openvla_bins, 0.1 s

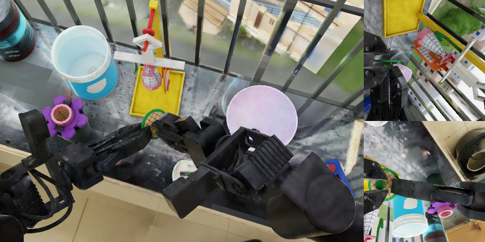R -38 12 788, -61 -24 76, -34 -79 -52, 17. L -77 22 791, 77 -42 48, 61 24 -76, 19. Camera 891, 0 -29 -96

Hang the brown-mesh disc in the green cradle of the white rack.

128 128 128 128 128 128 0 128 128 128 128 128 128 0
